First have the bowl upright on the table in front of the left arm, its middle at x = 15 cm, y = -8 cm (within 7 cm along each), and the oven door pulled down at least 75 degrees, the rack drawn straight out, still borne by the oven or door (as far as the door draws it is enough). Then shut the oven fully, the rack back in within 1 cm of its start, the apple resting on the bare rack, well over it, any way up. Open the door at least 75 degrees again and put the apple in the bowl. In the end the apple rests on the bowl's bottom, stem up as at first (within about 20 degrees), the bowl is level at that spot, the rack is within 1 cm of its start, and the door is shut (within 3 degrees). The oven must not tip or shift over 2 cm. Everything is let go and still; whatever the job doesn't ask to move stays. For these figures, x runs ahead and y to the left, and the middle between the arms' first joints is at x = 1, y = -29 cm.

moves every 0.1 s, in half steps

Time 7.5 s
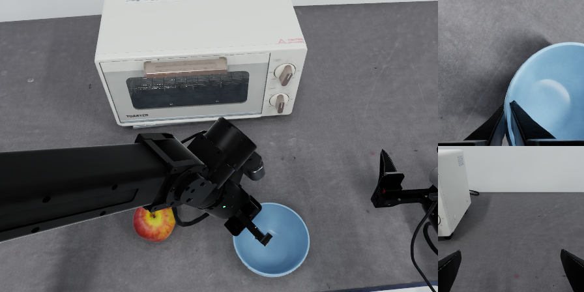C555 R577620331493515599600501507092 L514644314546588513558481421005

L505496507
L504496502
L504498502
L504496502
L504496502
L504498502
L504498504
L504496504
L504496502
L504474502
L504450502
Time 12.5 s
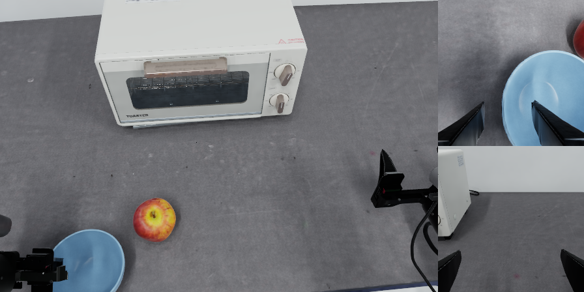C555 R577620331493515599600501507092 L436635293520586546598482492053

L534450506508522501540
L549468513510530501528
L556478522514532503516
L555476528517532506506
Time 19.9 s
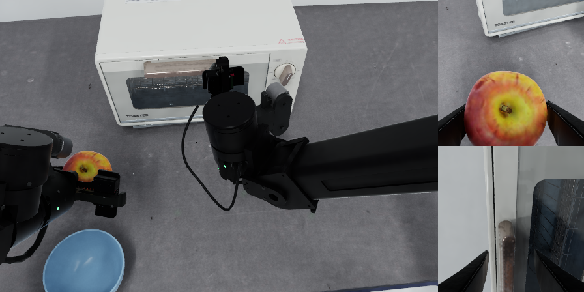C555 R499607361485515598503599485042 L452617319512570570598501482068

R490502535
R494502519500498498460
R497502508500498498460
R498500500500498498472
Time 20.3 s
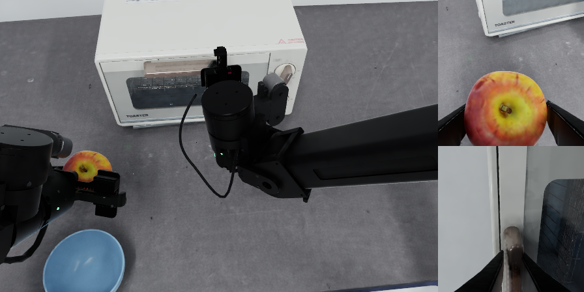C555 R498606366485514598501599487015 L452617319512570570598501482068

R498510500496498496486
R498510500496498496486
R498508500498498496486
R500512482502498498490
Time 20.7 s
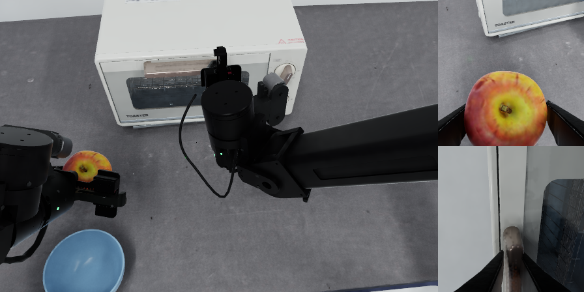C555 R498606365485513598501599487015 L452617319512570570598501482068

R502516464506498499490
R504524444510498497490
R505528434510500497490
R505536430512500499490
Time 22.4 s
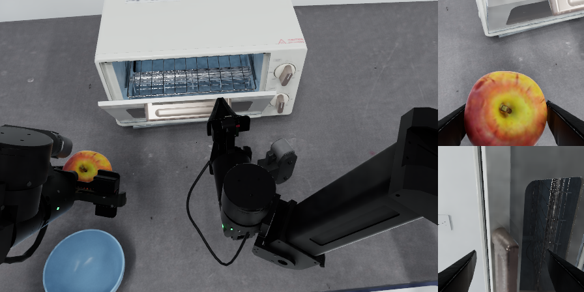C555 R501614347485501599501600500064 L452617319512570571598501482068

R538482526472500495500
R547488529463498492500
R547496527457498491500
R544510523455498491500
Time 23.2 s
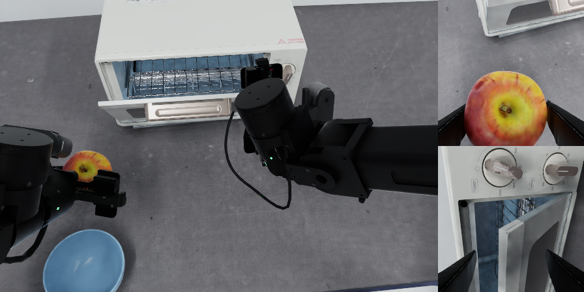C555 R514614356486543589508590458064 L452617319512570571598501482068

R505510492486500499462
R502494484492500499462
R501496474496500502475
R500508466496500500494
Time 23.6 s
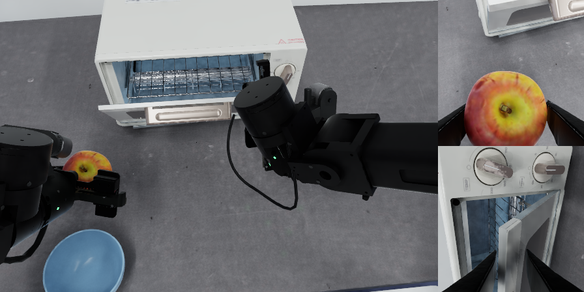C555 R514614352485548587509588453027 L452617319512570571598501482068

R504524460494502499500
R507532456494502497500
R509540457494504499500
R508544459492504499500
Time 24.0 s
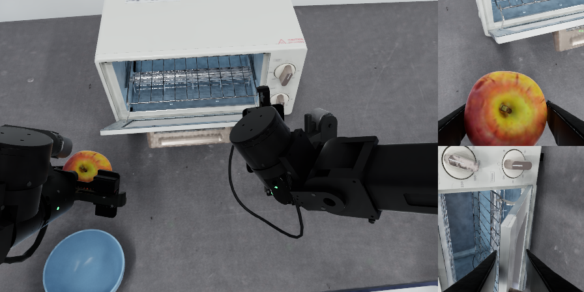C555 R514620345485551585510586450026 L452617319512570571598501482068

R507550467490504499520
R507552475488504499520
R506554485490504499528
R503548494492504499518
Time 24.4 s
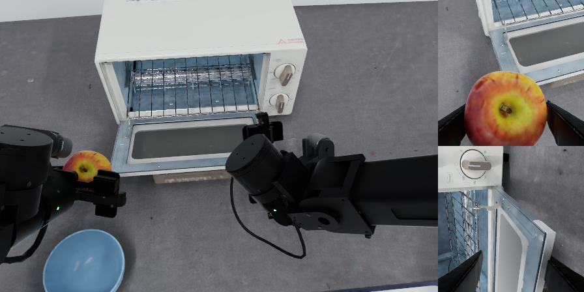C555 R515632339487559580512581442057 L452617319512570571598501482068

R500534500496502502512
R498522504
R497514506
R497514506
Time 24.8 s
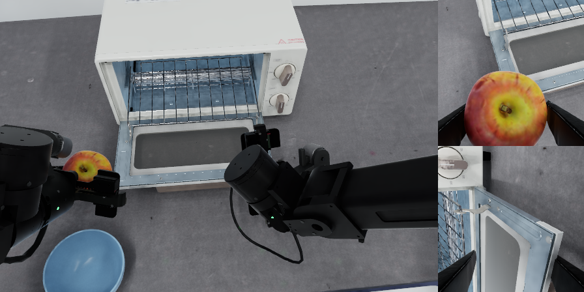C555 R515638338487561578513579440065 L452617319512570571598501482068

R499512506
R499512506504504504500
R499512506
R502516502
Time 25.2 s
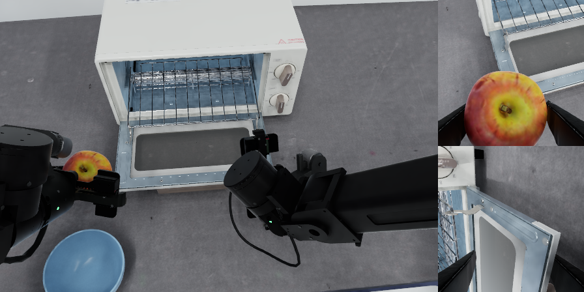C555 R515641339487560579511580441065 L452617319512570571598501482068

R502508502
R502500504
R502496504
R504496502
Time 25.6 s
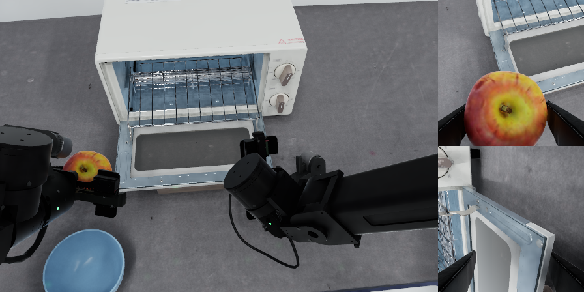C555 R515642339487560579511580441065 L452617319512570571598501482068

R504496502
R504498502
R504498502
R504498502
R504498502
R504498502
R502498502
hold
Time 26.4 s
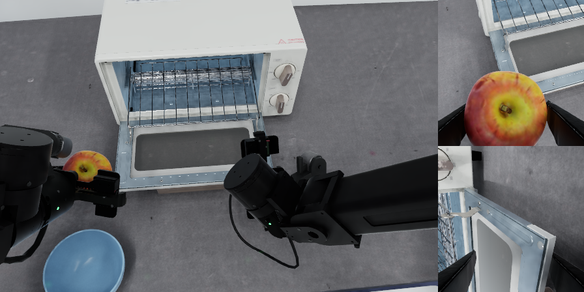C555 R515642339487560579510580441065 L452617319512570571598501482068

hold
hold
L512500515500496500490
L525498533500492500490
L544498559500484498490
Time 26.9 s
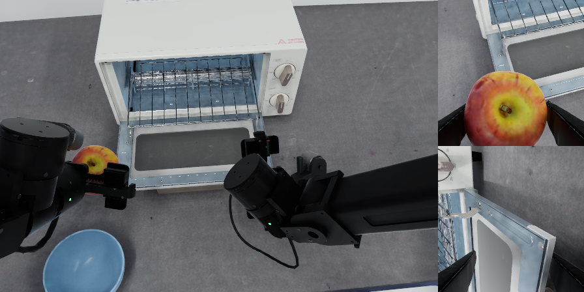C555 R515642339488560579510580441065 L455618322511571570599501483068

L554496576502478498490
L564496585502474498490
L563496587502472498490
L557496588502474498490
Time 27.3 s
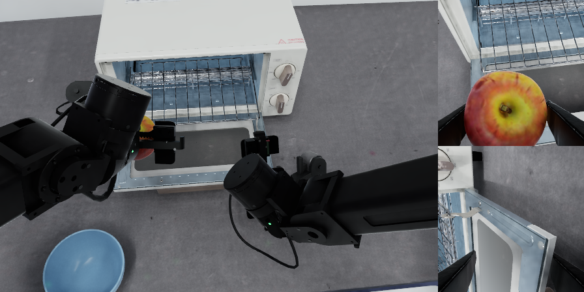C555 R515642339488560579510580441065 L467617337502571570600501496068

L549500588502476500490
L534506578502482502490
L521510569500486502490
L509512565500492502490
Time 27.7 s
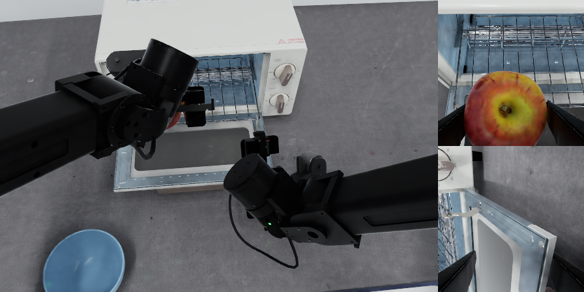C555 R515642339488560579510580441065 L476618355495570571600500508068

L499514566500494502490
L497516564
L502518562
L501522544
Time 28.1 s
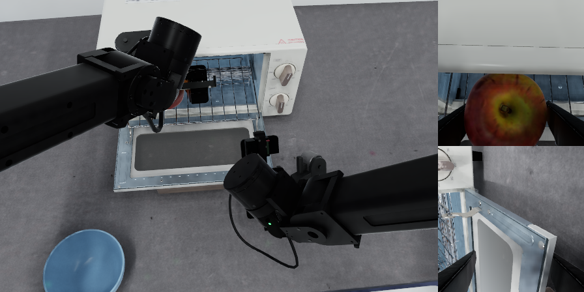C555 R515642339488560579510580441065 L476620367493570571599499511068

L499524526
L501526510
L501526506
L500520502498502504524
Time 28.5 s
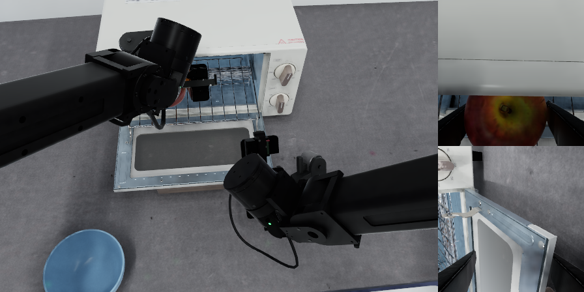C555 R515642339488560579510580441065 L477623370493569572599499510069

L498518498496502504524
L496514496496502504521
L497516494496500504500
L497516494496500504500
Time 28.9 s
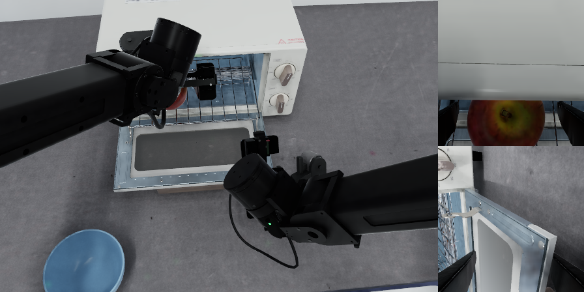C555 R515642339488560579510580441065 L477622371494569573599499510091

L497518492494500503500
L495518491494502503500
L497510472493502505500
L499500452494500503500
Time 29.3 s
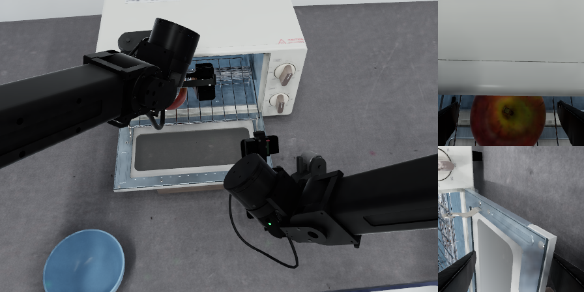C555 R515642339488560579510580441065 L476621369494568573600499510091

L499490428494500503500
L497488415493502505500
L479494407493504505500
L464500404493506505500
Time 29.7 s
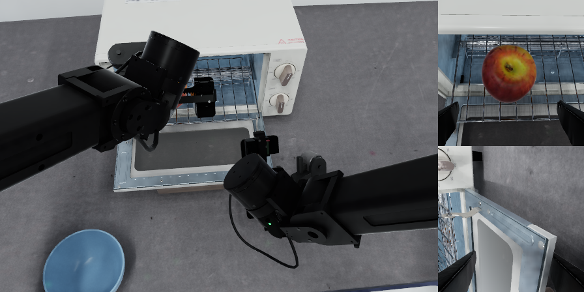C555 R515642339488560579510580441065 L477616356496568573600498507091

L442512403493512505500
L430518404493518505500
L423522406493522505500
L425520408493522505500
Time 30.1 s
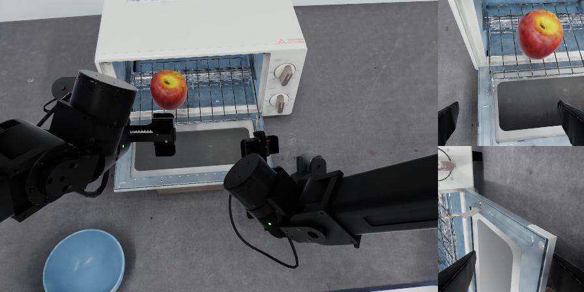C555 R515642339488560579510580441065 L464615339501568574600498500091

L431522410493522505500
L435524413491522505500
L453526431491520505500
L469524449491516505500
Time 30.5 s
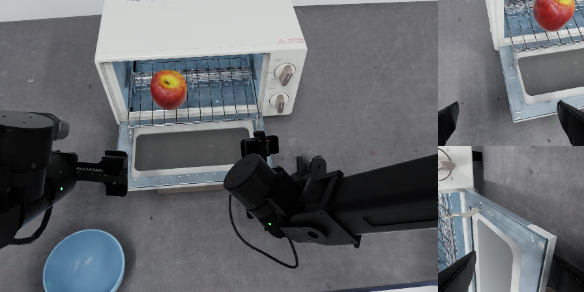C555 R515642339488560579510580441065 L451615325509567574599499489091

L487524469491510505500
L498520482492506503500
L501520490492504503500
L501518490492504501500
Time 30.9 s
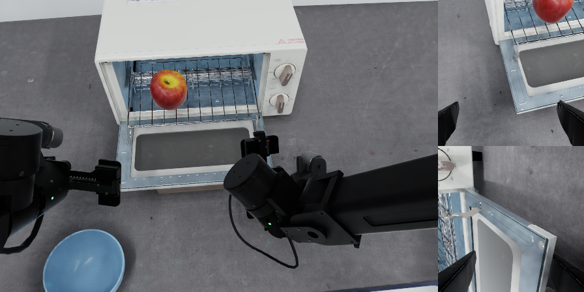C555 R515642339488560579510580441065 L450616323510567573599500487091

L501516490492504501500
L501516490494502501500
L501514492494502501500
L501514492494502501500
L501514492494502501500
L501514492494502501500
L501514492494502501500
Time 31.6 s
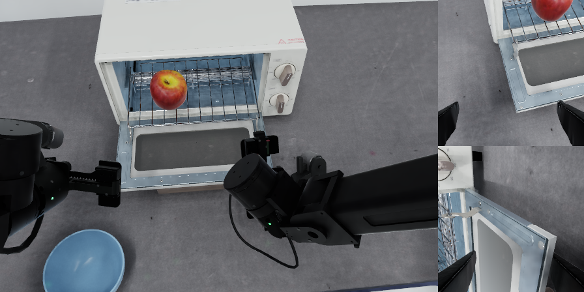C555 R515642339488560579510580441065 L450616323510568572599500486091

L501514492494502501500
L501512492
L501508494
L500506496
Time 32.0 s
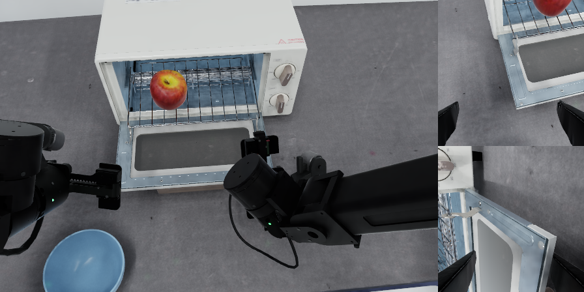C555 R515642339488560579510580441065 L450617322510569571599500486091

L500504498
L500504498
L500504498
L500504498
L500504498
L500504498
L500504498
L500504498
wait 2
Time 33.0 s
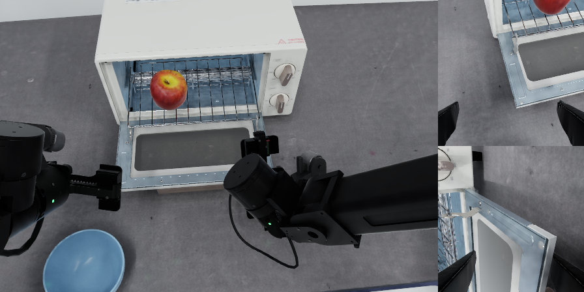C555 R515642339488560579510580441065 L450617322510570571599500486091

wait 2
R500488500
R500476500
R500470500
R502472500
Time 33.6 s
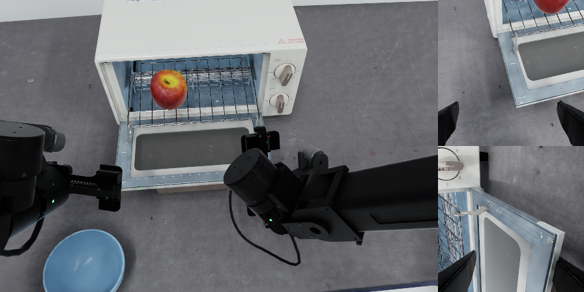C555 R515639339488560579510580441065 L450617322510570571599500486091

R500462502502500500491
R500452504506500501491
R499438510512500501475
R498428516516502504479
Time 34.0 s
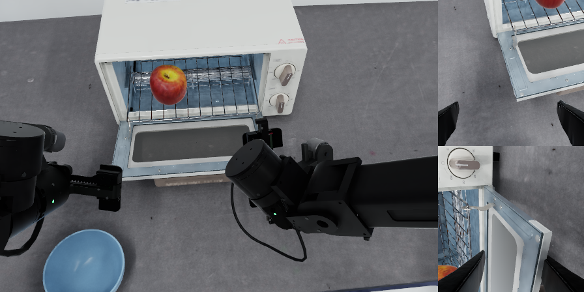C555 R515633338487560579512580441049 L450617322510570571599500486091

R499420532520504504477
R497420544519504506487
R497430550516502504493
R495438552514502503500
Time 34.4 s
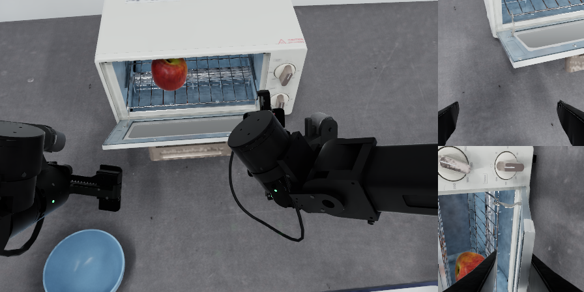C555 R515620345487552584510585448026 L450617322510570571599500485091

R495452548512500503500
R495460544510500503500
R494466540508500503500
R494470538508500503500
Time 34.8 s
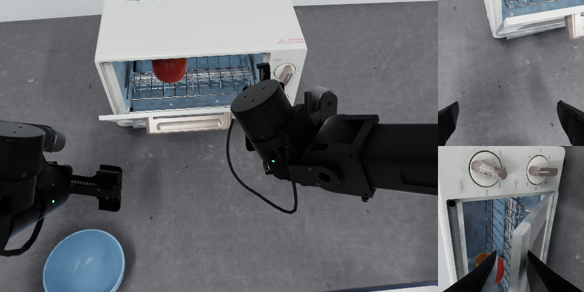C555 R515614352487548587509587452026 L450617322510570571599500485091

R496486516514498503534
R496498496520498504534
R492494481530498505521
R486480480539500508500
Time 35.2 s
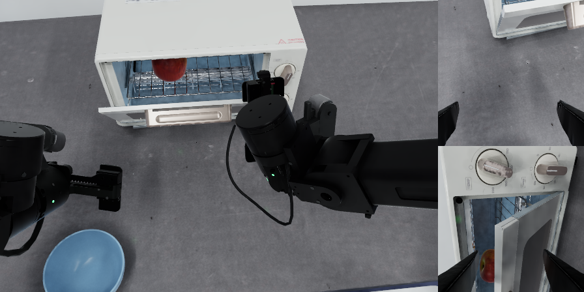C555 R514614352486540591508592461059 L450617322510570571599500485091

R474484481545500509500
R464496480547500509500
R454502481541500508480
R447498484539500510480
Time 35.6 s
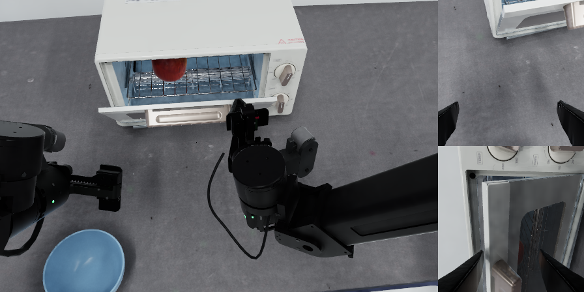C555 R508616348485514598505599487051 L450617322510570571599500485091

R451492491529498509489
R446498492518494502500
R464496496508494499460
R484498498504494498460
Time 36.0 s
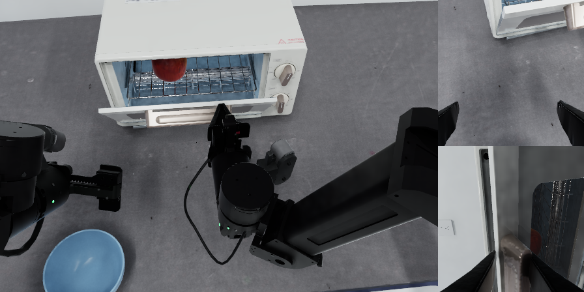C555 R501614347487499599499600501026 L450617322510570571599500485091

R492508499501494494472
R492508497500494496478
R492508497500494496478
R492508497498494496478
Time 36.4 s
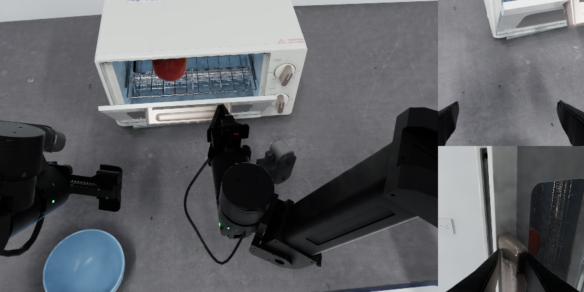C555 R501614347487498599500600502023 L450617322510570571599500485091

R491496511494494495490
R489486525490494495490
R488478541488494497490
R487482543486494497479
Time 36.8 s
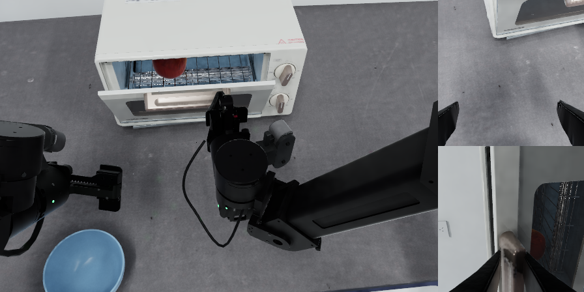C555 R500610353487504599501600497019 L450617322510570571599500485091

R489490529490494497481
R490496523490494497482
R490496523492494497483
R489496527492494497483
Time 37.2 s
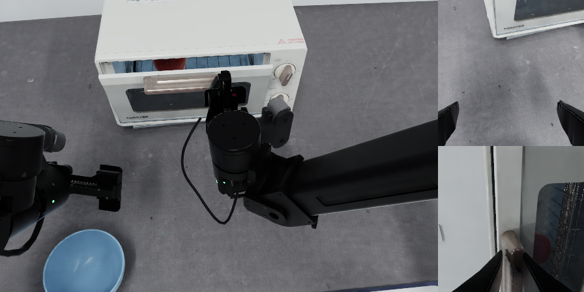C555 R500608359487508599501600492016 L450617322510570571599500485091

R490500515494494495490
R491502511494494495490
R489502511494494497490
R489502513494494497490
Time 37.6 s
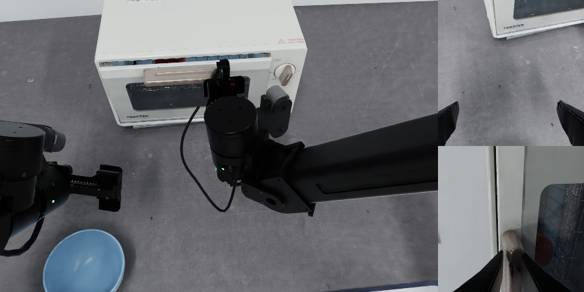C555 R499607362487511599502599489015 L450617322510570571599500485091

R489504507496494498490
R489504507496494498490
R489504509496494498490
R491502511494494497490
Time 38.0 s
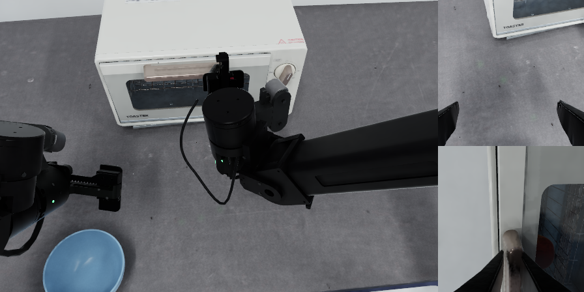C555 R499607364487513598502599487015 L450617322510570571599500485091

R491504507496494498525
R490506501498494498526
R492504499498494498521
R494502499
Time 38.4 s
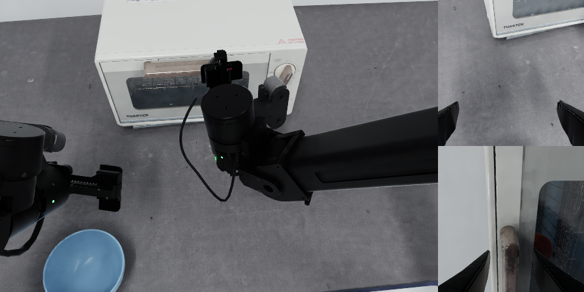C555 R499607364486514598503599486039 L450617322510570571599500485091

R494502499
R496500500
R496498500
R496500500
R496500500
R494500499
R496500500
R496500500
R496500500
R496500500
R496500500
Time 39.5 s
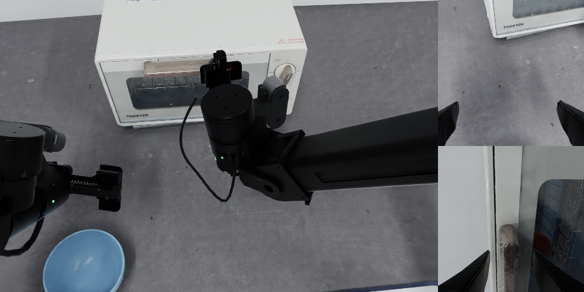C555 R498607364485515598503599485040 L450617322510570571599500485091

hold
hold
hold
hold
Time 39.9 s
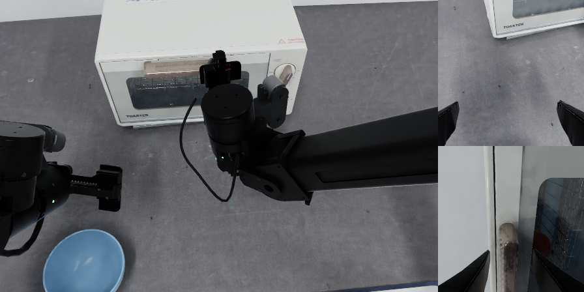C555 R498607364484515598504599485040 L450617322510570571599500485091

R500500500500500500460
R500500500500500500460
R500500500500500500474
R500506500498500498487
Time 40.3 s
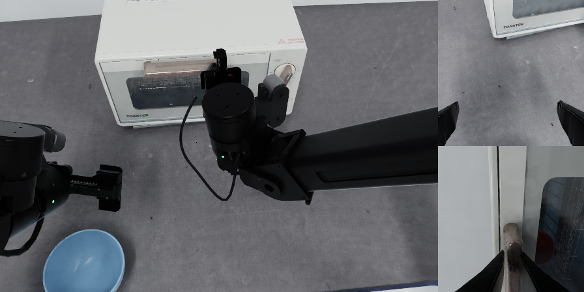C555 R498606364484514598503599486014 L450617322510570571599500485091

R500506500498500498487
R500506500498500498487
R502512484502500498490
R503518468506500499490
R505524448512502499490
R506530438512504499490
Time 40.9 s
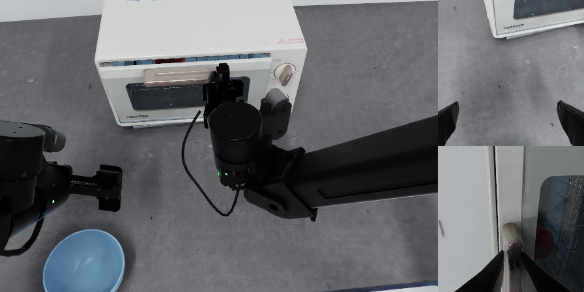C555 R498607360483508598501600492014 L450617322510570571599500485091

R507536434512504499490
R507540436512502499490
R505540448510502499490
R504536458506500499490
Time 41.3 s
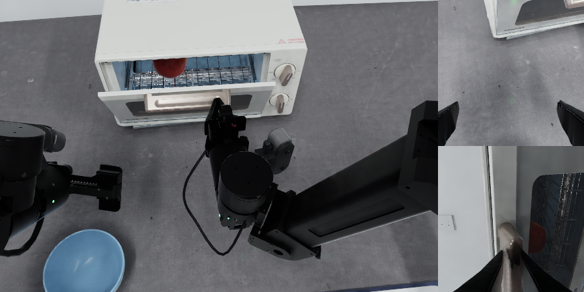C555 R499611349484499599500600501015 L450617322510570571599500485091

R502526476502500498540
R503520488498500498540
R502510498498502498540
R502500500500502500521
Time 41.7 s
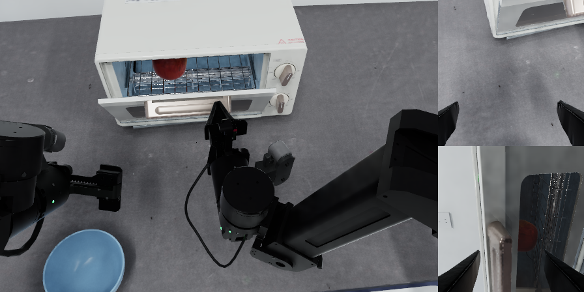C555 R499615346484498599501600502060 L450617322510570571599500485091

R500498500500500500507
R500498498
hold
hold
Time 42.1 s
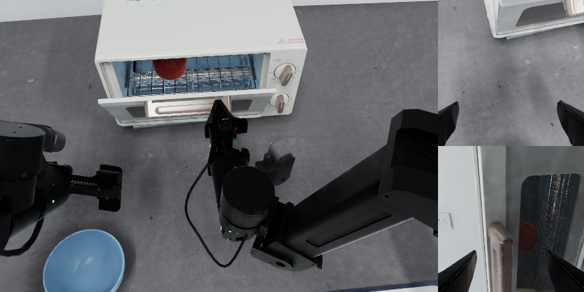C555 R500615346484499599501600502064 L450617322510570571599500485091

hold
R513492507492502499500
R524486517484502498500
R539482526472500497500
R545486531464498494500
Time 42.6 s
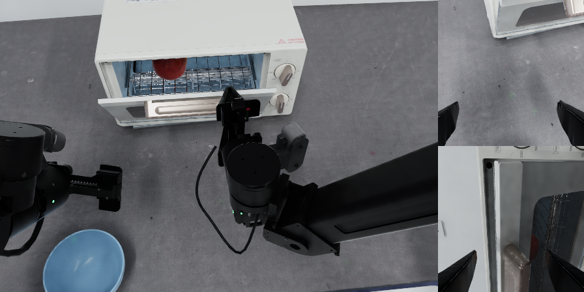C555 R505611350485509598502600491064 L450617322510570571599500485091

R547496529458498494500
R544508523457498491500
R535524516457498491500
R525532513458500494500
